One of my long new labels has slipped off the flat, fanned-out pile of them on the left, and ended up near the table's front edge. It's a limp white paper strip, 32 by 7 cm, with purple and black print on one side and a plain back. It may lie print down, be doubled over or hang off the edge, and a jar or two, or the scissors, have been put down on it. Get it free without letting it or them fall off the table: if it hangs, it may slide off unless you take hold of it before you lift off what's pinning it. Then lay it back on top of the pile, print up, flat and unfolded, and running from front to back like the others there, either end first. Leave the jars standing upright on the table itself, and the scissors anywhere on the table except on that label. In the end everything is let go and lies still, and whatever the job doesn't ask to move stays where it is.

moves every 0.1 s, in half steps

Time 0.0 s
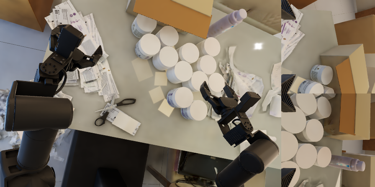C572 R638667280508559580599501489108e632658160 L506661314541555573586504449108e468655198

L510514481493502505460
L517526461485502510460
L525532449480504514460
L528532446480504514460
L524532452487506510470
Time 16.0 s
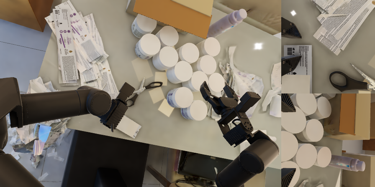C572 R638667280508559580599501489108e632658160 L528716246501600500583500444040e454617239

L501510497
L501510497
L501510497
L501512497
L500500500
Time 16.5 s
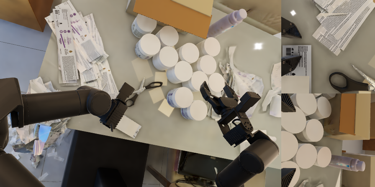C572 R638667280508559580599501489108e632658160 L528717246501600500583499444040e454618239

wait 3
L500498500
L500496500
L500496500500500500460
L500498500500500500460
L496500501500500500470
L497502499500500500489
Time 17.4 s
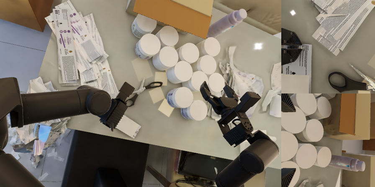C572 R638667280508559580599501489108e632658160 L528717247501600500583499444008e454617240

L499502496500500500493
L499502496500500500493
L499502496500500500493
L495482504501506502493
L493462509501510502493
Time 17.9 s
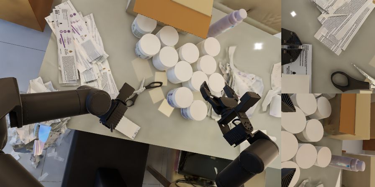C572 R638667280508559580599501489108e632658160 L527715246500600500582500442008e453616240

L491428527503518501493
L489406539505522502493
L492396546509524501493
L492396544507524502493
L489398543507524502493
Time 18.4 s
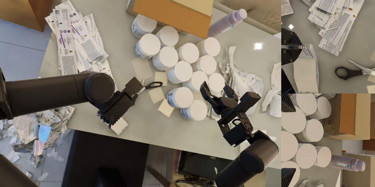C572 R638667280508559580599501489108e632658160 L523692252498600502568503427008e452605243

L490398545509524501493
L489398543507524502493
L489396543507524502493
L494416539507520502493
L497438529507514502493e507440512
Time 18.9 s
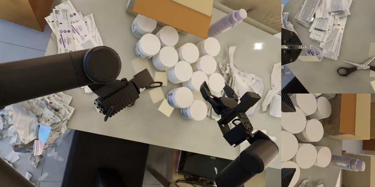C572 R638667280508559580599501489108e632658160 L520671260497600506553506415008e452594246

L500470515504508500493e505456507
L499486513
hold
L503496501
L503498501
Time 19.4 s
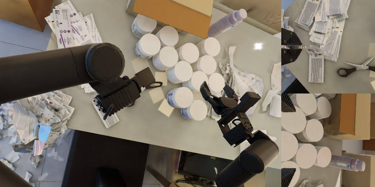C572 R638667280508559580599501489108e632658160 L519667262496600507550508414008e453589247

hold
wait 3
L497494510503502501493
L493490516505504502493
L485482534510508504493
L480478547513514506493e503466503
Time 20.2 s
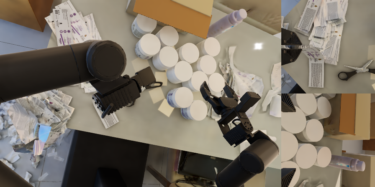C572 R638667280508559580599501489108e632658160 L518665265495599511546512412008e453588247

L478472558517516506493e505462502
L472468565521518509493
L478476552516514507493
L480482553515512505493
L477486563516514507493
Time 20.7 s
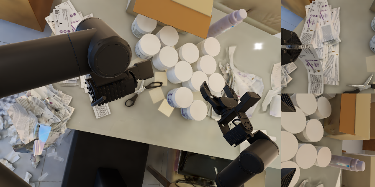C572 R638667280508559580599501489108e632658160 L512660281492596528531529409008e454582248

L479490556513512506493e497458493
L479490560515510505493
L478502565515508505493
L478508558512506504493
L480516553508504503493
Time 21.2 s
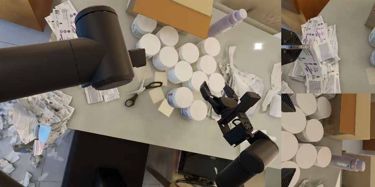C572 R638667280508559580599501489108e632658160 L507659296491591540522541411008e453579246

L479526556508502503493e499500498
L482530557508500503493e502492499
L480534557508500503493
L480538559508500503493
L479542556508500503493
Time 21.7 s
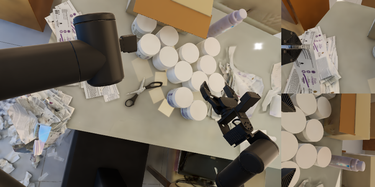C572 R638667280508559580599501489108e632658160 L503666314489587548520550415008e454580247

L486530529
L487534527e512496508
L488540546503498501493e519500514
L477544556506498504493
L487532531
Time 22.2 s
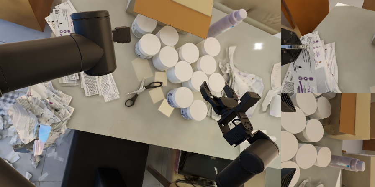C572 R638667280508559580599501489108e632658160 L500674324488585552520553417008e457581250

L487540527
L488546541
L480558547
L485538527
L486540525
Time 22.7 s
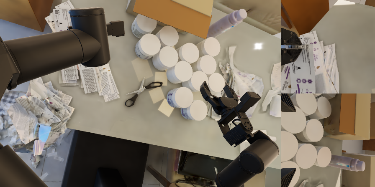C572 R638667280508559580599501489108e632658160 L498685334488585552519553417008e462585253

L489550537
L483564539
L485542523
L487542522497498499493
L489548532
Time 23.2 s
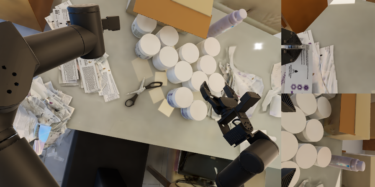C572 R638667280508559580599501489108e632658160 L496694342489585551520552417008e467590256

L484554530496498501493
L486540519
L491530516e514530503
L491528516e511530500
L496528510
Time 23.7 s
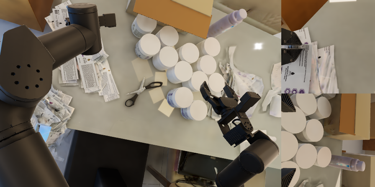C572 R638667280508559580599501489108e632658160 L494704348488586550520551416008e473598258

L496522510
L496516510497500499493
L495514509
L493514509
L493516505
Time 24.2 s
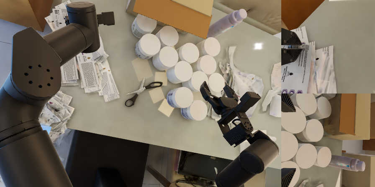C572 R638667280508559580599501489108e632658160 L494708351489587549520550416008e476601258

L495516504
L495510504
L496506501
L497502499
L497502499
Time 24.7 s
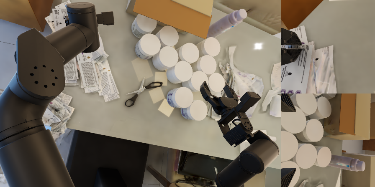C572 R638667280508559580599501489108e632658160 L493709351489587549520550416008e477602258

L497502499
L497502499
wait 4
L498500501500500500516
L498500501500500500516
L499476498500500500513
L500454496500500500506
L504418490507500502540
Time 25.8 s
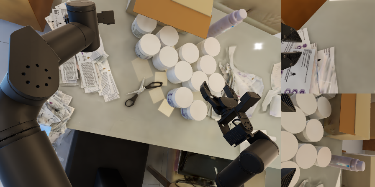C572 R638667280508559580599501489108e632658160 L493703350488586549520551416027e474599258

L506400478512500502540
L514394464516502502540
L518392458520502503540
L520410458518502502540e448482471
L518426465513502501535e460494475
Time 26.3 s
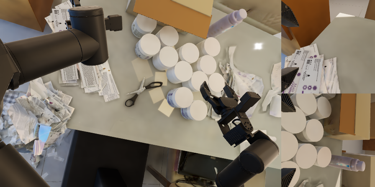C572 R638667280508559580599501489108e632658160 L495680341485578561517563424092e461589253

L512462480506500500521
L508490493501500497510
hold
hold
hold
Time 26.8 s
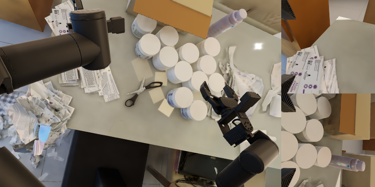C572 R638667280508559580599501489108e632658160 L496677339485577562518564425109e459589251

hold
hold
hold
hold
hold
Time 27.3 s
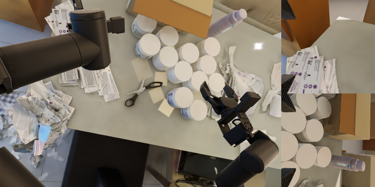C572 R638667280508559580599501489108e632658160 L496677339485577562518564425109e459589251

hold
hold
hold
hold
hold
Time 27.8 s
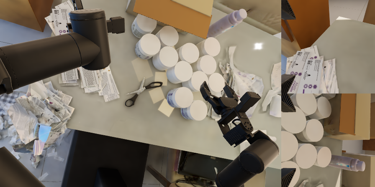C572 R638667280508559580599501489108e632658160 L496677339485577562518564425109e459589251

done
